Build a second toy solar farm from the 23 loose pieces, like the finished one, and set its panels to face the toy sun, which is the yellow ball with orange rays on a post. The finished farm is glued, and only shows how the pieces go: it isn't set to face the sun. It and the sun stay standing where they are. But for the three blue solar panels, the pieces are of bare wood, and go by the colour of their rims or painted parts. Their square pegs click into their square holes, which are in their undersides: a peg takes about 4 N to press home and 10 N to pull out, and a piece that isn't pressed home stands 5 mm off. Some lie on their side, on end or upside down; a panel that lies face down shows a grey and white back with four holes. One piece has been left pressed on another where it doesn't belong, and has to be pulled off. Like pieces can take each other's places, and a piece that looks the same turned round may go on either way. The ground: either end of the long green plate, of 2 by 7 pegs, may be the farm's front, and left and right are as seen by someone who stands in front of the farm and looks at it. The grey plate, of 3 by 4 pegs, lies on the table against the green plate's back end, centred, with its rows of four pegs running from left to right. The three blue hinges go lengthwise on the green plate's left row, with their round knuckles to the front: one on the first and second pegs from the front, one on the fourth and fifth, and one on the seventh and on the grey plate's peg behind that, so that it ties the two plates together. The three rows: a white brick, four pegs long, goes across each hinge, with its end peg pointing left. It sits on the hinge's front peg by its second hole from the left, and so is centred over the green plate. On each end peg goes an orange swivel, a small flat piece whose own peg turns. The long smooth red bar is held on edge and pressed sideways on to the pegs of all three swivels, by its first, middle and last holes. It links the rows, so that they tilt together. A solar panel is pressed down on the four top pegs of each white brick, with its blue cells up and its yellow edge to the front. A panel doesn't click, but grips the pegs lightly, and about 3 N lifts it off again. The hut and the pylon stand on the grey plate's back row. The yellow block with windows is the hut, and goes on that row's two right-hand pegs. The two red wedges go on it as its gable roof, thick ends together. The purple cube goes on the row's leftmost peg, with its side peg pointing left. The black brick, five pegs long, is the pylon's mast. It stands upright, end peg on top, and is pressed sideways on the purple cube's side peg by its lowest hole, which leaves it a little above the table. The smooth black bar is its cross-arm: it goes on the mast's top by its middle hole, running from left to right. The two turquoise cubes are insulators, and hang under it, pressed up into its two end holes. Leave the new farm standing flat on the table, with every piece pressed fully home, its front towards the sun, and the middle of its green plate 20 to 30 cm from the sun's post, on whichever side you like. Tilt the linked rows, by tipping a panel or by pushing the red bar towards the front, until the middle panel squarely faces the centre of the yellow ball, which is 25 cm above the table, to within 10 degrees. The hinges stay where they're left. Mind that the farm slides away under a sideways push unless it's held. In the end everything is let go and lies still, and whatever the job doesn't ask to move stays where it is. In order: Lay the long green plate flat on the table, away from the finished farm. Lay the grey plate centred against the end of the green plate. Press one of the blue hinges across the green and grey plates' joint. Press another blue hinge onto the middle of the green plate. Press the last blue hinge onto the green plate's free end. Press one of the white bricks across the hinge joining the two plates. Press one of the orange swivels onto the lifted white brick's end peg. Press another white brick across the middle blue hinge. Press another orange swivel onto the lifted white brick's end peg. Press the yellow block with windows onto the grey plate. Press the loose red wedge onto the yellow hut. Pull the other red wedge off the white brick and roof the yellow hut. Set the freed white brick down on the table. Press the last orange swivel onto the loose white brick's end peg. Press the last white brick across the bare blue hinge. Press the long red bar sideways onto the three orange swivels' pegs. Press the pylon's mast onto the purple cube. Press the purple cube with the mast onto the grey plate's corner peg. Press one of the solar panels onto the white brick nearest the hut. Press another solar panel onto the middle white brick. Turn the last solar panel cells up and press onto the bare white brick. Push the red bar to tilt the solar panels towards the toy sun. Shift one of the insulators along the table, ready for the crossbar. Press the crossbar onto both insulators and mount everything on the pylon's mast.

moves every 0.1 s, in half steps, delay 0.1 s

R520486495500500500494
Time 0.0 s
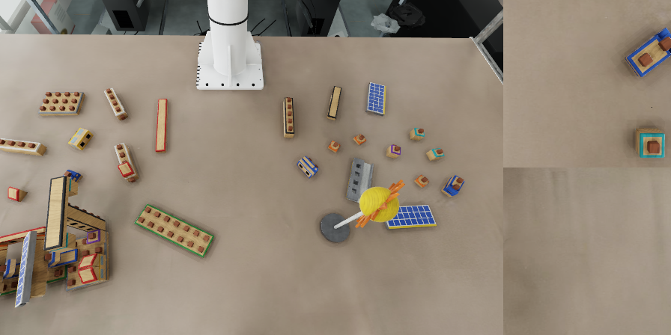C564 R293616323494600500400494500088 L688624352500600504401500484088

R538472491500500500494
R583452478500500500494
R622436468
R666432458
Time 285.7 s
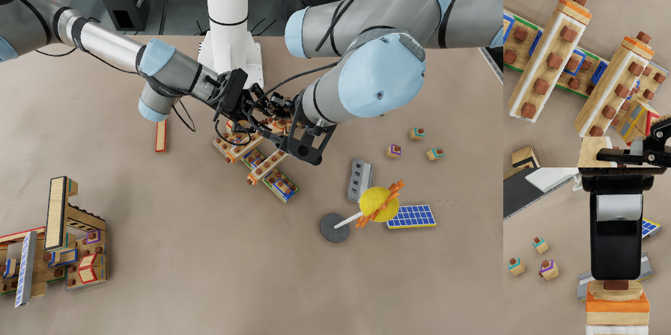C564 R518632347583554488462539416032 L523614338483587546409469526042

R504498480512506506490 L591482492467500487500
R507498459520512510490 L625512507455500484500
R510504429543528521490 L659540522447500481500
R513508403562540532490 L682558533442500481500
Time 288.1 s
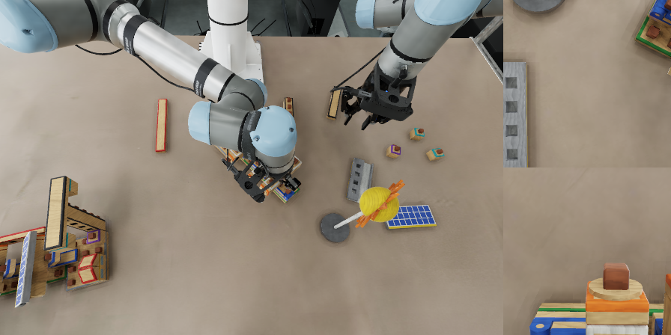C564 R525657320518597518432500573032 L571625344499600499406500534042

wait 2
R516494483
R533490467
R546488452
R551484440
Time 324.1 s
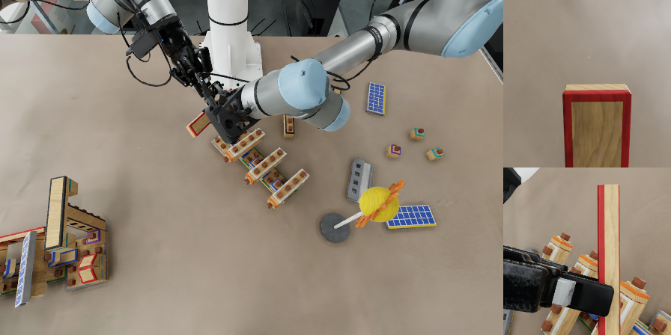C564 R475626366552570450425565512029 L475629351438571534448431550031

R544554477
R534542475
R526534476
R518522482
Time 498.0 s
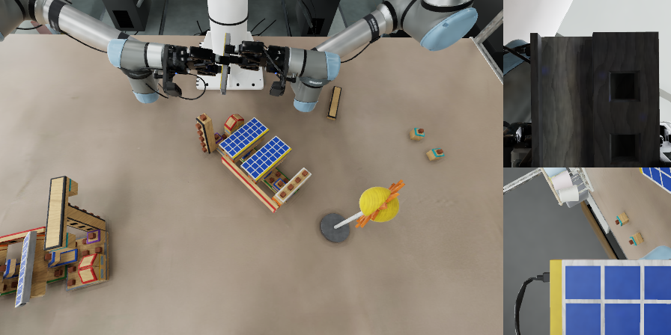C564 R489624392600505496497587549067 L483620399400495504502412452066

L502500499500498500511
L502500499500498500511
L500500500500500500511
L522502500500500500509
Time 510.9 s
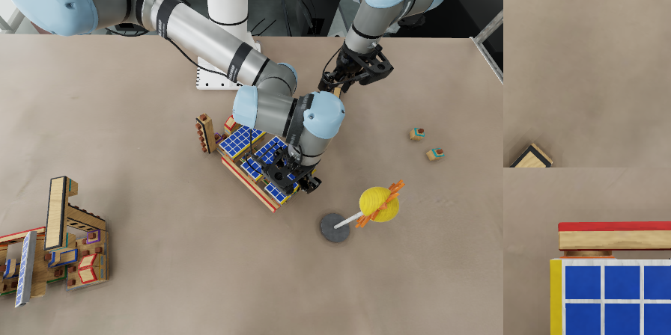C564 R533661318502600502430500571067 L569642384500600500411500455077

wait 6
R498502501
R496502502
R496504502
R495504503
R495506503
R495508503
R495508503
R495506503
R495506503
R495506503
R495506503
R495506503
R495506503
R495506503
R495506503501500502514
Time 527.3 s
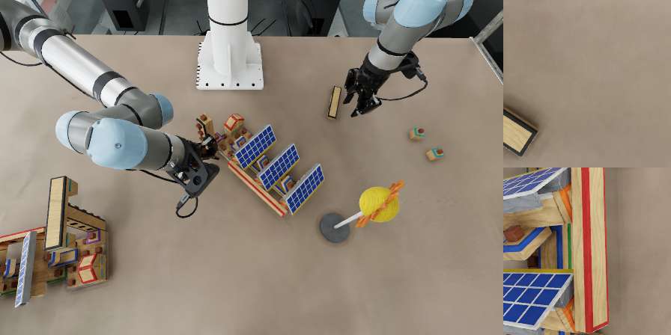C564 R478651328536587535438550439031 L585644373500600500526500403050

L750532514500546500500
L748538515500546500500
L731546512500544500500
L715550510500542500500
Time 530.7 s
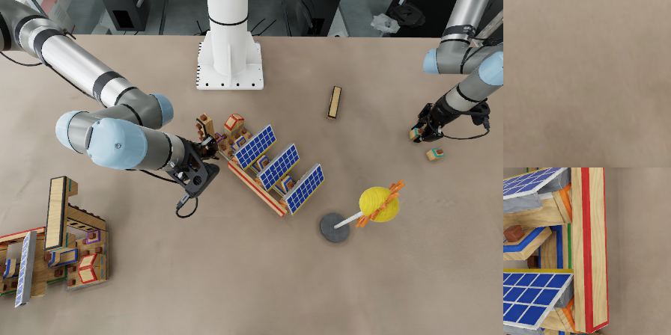C564 R478651328536587535438550439031 L658677373500600500484500401050

L501498502500502500460
L501498502500500500460
hold
L501498502500500500464
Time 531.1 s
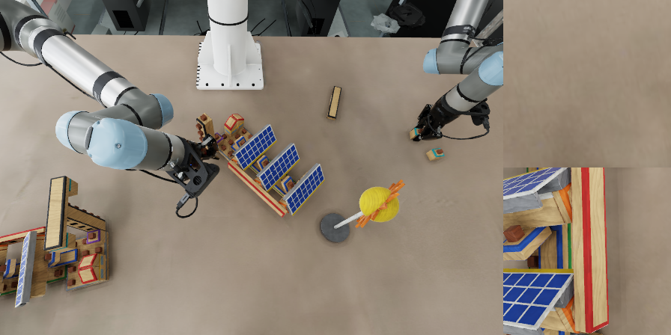C564 R478651328536587535438550439031 L658677373500600500483500401034

L501498502502500499469
L501498502502500499469
L500500500500500500469
hold
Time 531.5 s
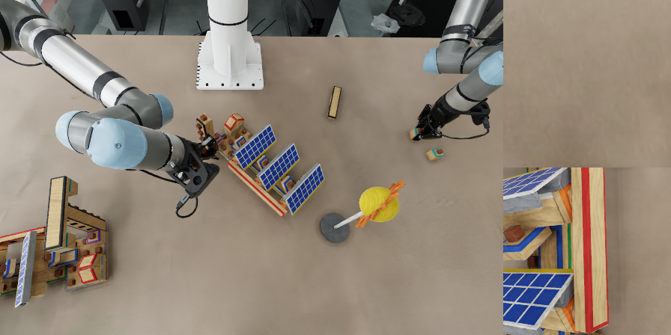C564 R478651328536587535438550439031 L658677373500600500483500401032

hold
hold
hold
hold
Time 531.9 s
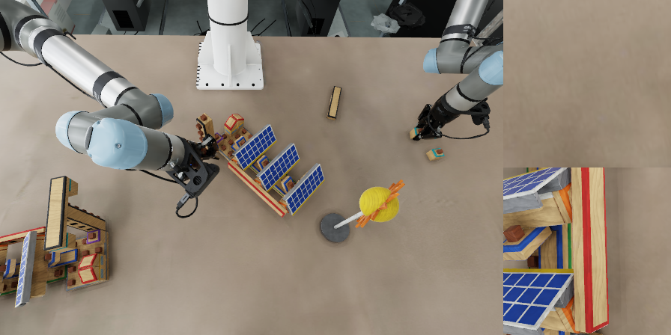C564 R478651328536587535438550439031 L658676373500600500483500401032

hold
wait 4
L500476500
L500454500
L491422495500486500490
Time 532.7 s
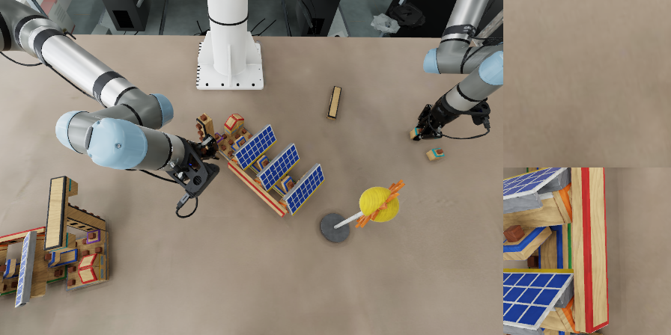C564 R478651328536587535438550439031 L658676373500600500483500401032

L480396492500472500490
L470392488500456500490
L462394485501444502490
L464422486501446502490
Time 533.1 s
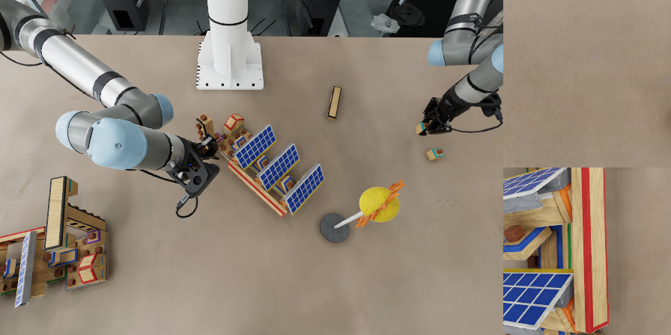C564 R478651328536587535438550439031 L656666372500600500493500400032

L471448490501452502490
L479470492500466500490
L487484495500480500490
L492492497500488500490
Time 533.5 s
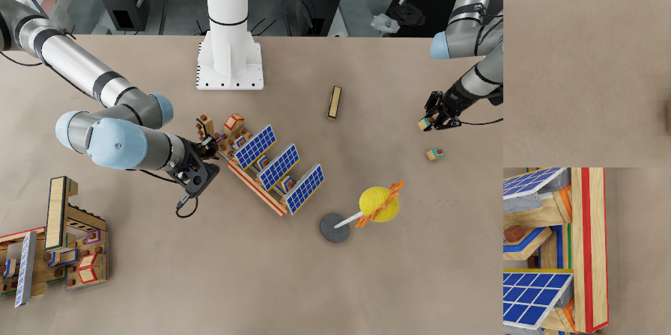C564 R478651328536587535438550439031 L653659371500600500513500401032

L496494497
L496496497
L496496497
L497498499
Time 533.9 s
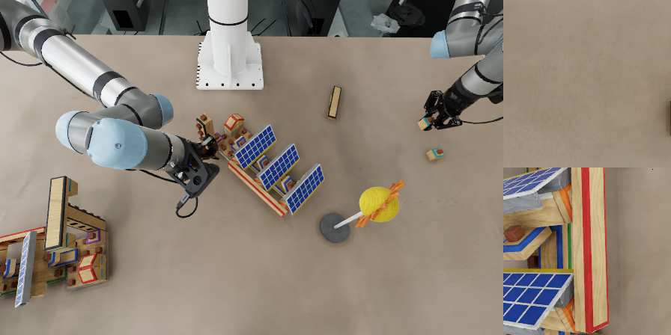C564 R478651328536587535438550439031 L652658371500600500516500401032

L499498498
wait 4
L510514513
L521526525
L538546548
L555564569
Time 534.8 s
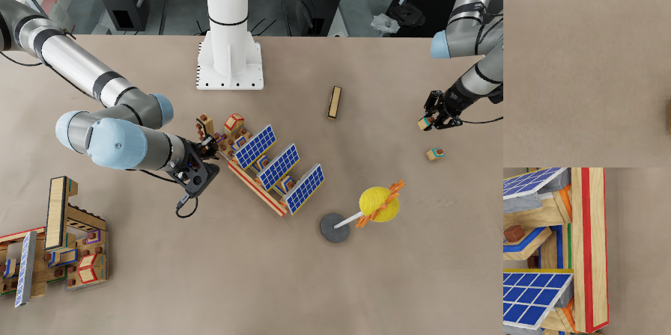C564 R478651328536587535438550439031 L653659371499600500516500401032

L560572575
L561576577
L549574561
L534570544
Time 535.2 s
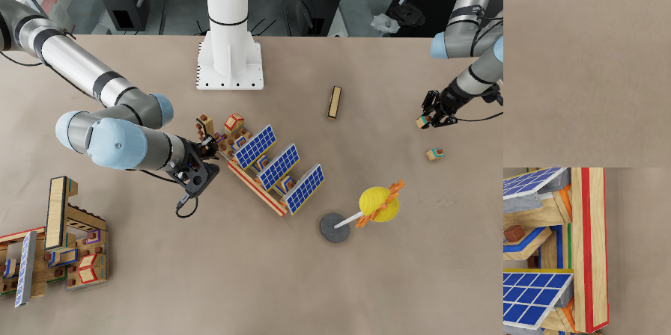C564 R478651328536587535438550439031 L659667379500600500516500401032

L522562527
L512554516
L506538508
L504524503
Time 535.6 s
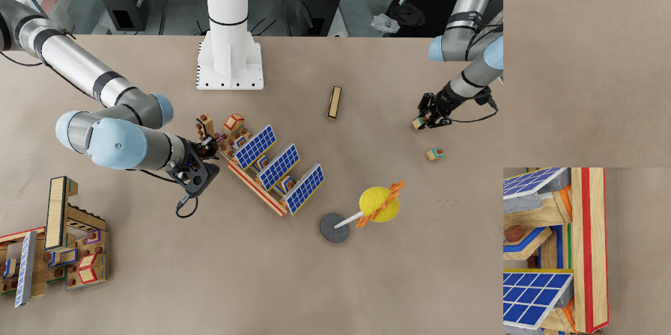C564 R478651328536587535438550439031 L662674383500600500517500401032

L501514502
L501508502
L501504502
hold
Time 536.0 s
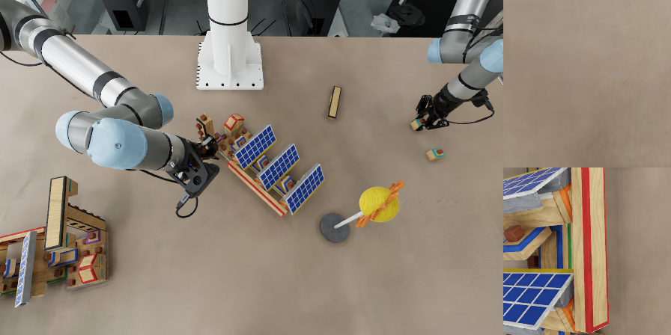C564 R478651328536587535438550439031 L662676383500600500517500401032

hold
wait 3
L500500500500502500514
L500500500500502500511
L500500500500502500511
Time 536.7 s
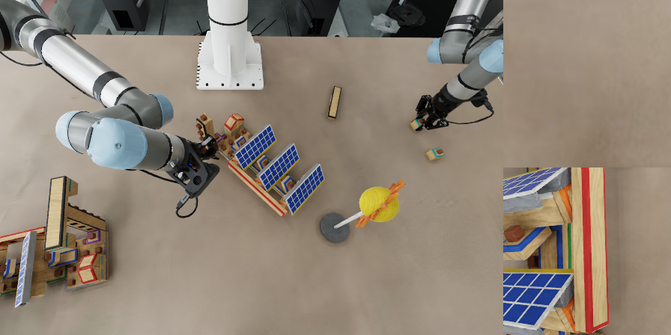C564 R478651328536587535438550439031 L662676383500600500516500401032

L500500500500500500511
L500478500500500500508
L500456500
L496422497500508500507
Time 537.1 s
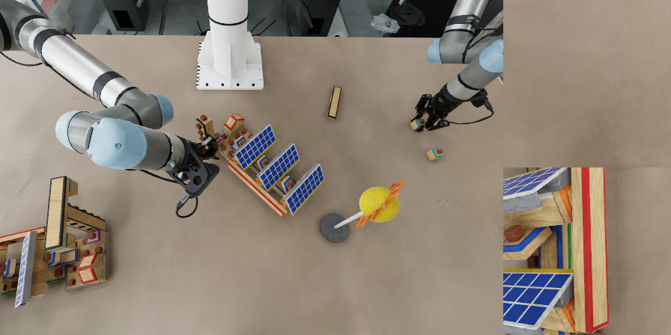C564 R478651328536587535438550439031 L662676383500600500516500401043

L491396495500518500507
L456386496501548497507
L421386498502576495507
L371402508502606495500
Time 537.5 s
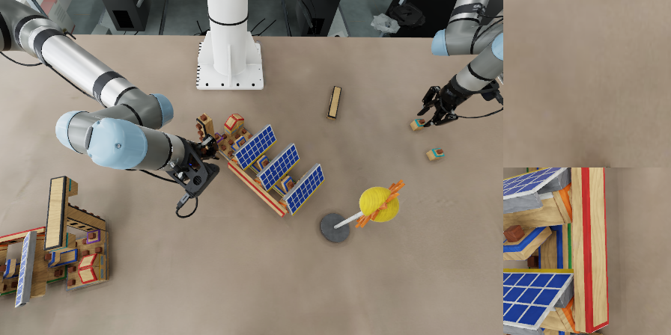C564 R478651328536587535438550439031 L660665383500600500507500400049

L333416517502628495500
L303438534502642495500
L288454548503648496500
L280470563504650498500
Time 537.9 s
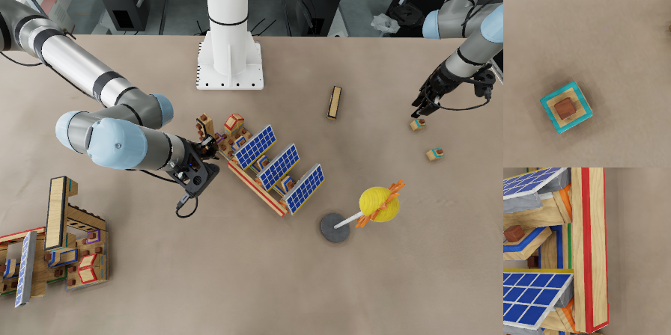C564 R478651328536587535438550439031 L643655384503600500459501409050

L278482573504650498500
L280494583504648500500
L284504590504646503500
L304516591504638503500
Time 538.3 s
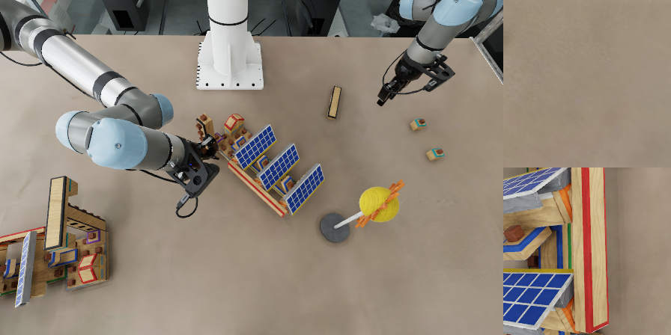C564 R478651328536587535438550439031 L616653392504600500413503450050

L323526589503630505500
L358540579503612505500
L389550569503596505500
L425552551502572504500
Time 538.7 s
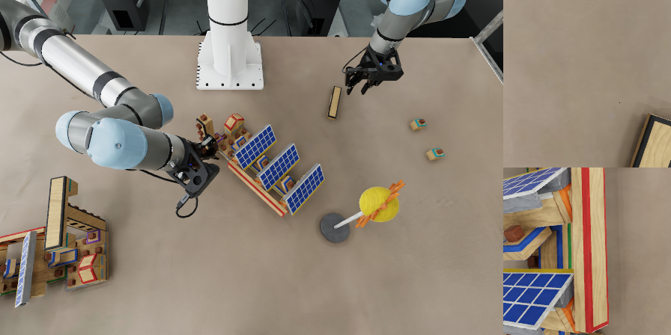C564 R478651328536587535438550439031 L595656403502600500400502502050

L451550537502552504500
L473538522501534502500
L485524511499520503500
L492514506498510501500
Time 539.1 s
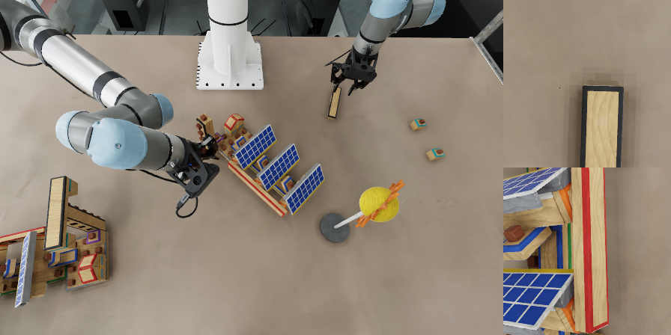C564 R478651328536587535438550439031 L588662408500600500404500527050

L496506502
hold
hold
hold
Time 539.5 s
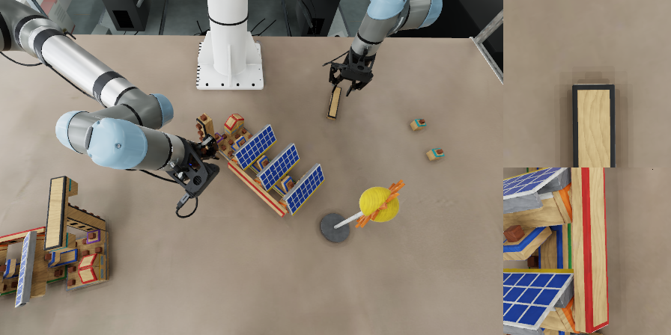C564 R478651328536587535438550439031 L587663408500600500405500530050

hold
L500522500
L498544501
L498564501
L498578501
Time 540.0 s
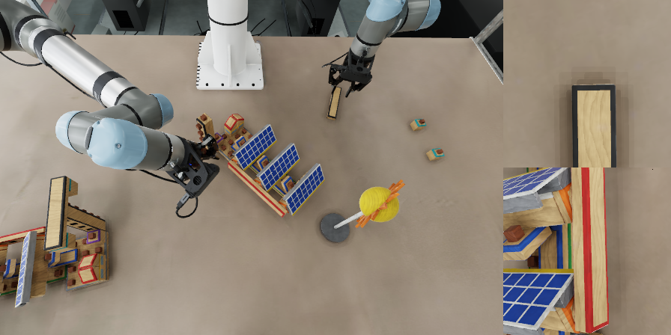C564 R478651328536587535438550439031 L587665408500600499405500530050

L500574500
L500566500
L500546500
L500530500
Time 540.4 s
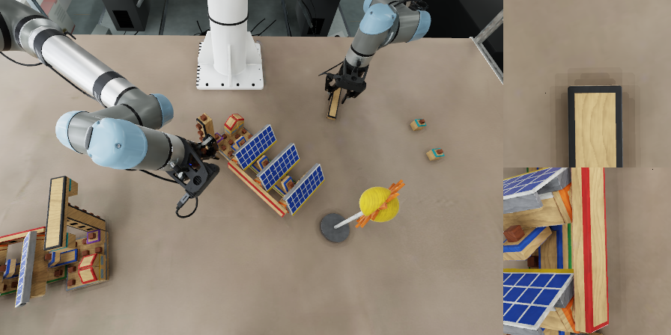C564 R478651328536587535438550439031 L587674408500600499405500530050

L500516500
L500508500
hold
hold
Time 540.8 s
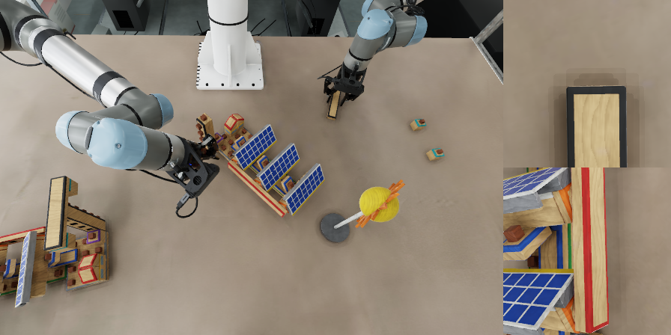C564 R478651328536587535438550439031 L587677408500600499405500530050

hold
hold
L500498500502498499460
L500498500502498499460
L500498500502500499460
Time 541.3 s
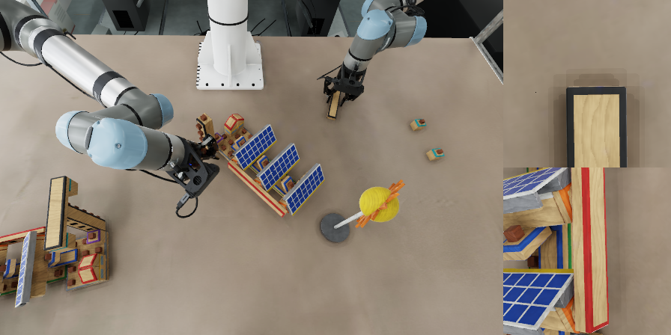C564 R478651328536587535438550439031 L587677408500600499405500530050

hold
L499498498500500500465
L499498498500500500469
L497498499498500501469
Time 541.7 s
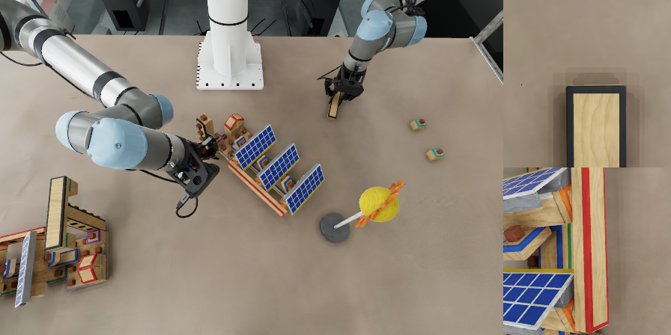C564 R478651328536587535438550439031 L588677408500600500405500530032

L498498501498500501469
hold
hold
hold
hold
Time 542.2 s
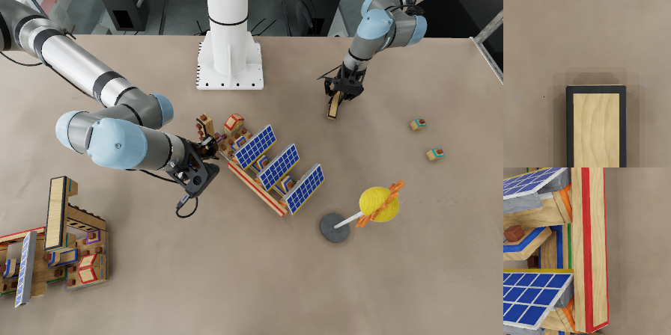C564 R478651328536587535438550439031 L587676408500600499405500530032

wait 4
L502480499
L502460499
L509440496502496499490
L518428491502494499490
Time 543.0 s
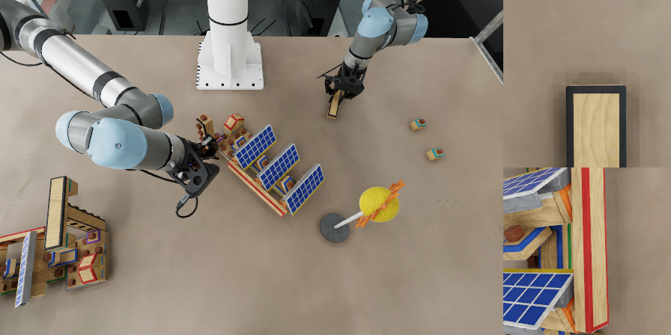C564 R478651328536587535438550439031 L587675408500600499405500530032

L553422477500486500490
L585418464500480500490
L628414448500472500490
L658412436500468500490
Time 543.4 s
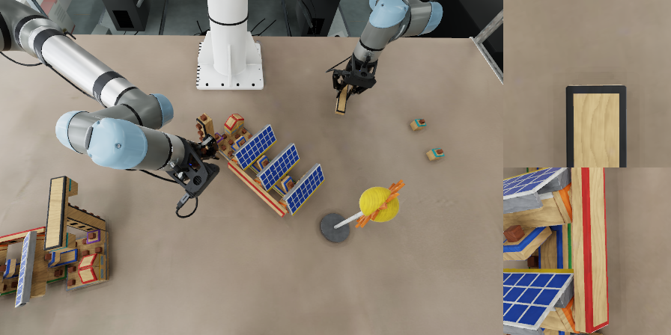C564 R478651328536587535438550439031 L593666406500600500403500525032

L680412427500464500490
L693414421500464500490
L697418421498464501490
L702426421498462501490
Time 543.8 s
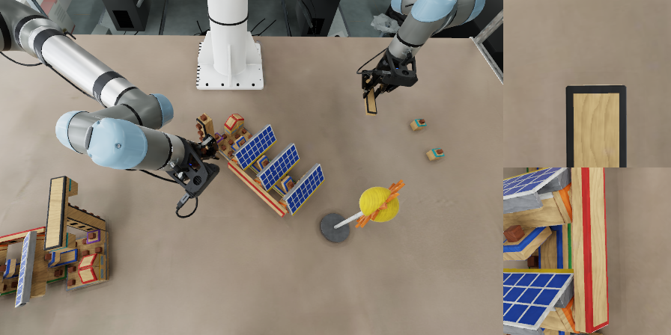C564 R478651328536587535438550439031 L613655397500600500401500511032

L691436427498464501490
L678444431501466502490
L654458442501470502490
L633470450501472502490
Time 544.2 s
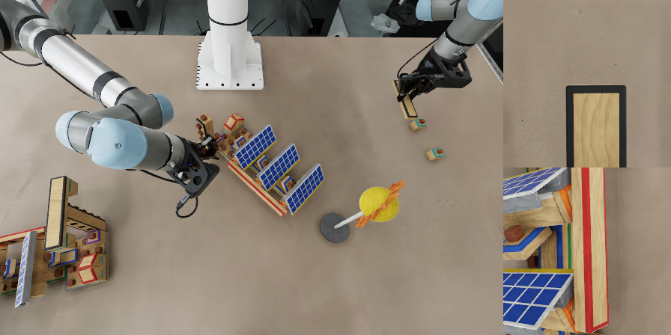C564 R478651328536587535438550439031 L635647388500600499400500497032

L601486461500478500490
L574498469500480500490
L548502479500486500490
L530504488500492500490
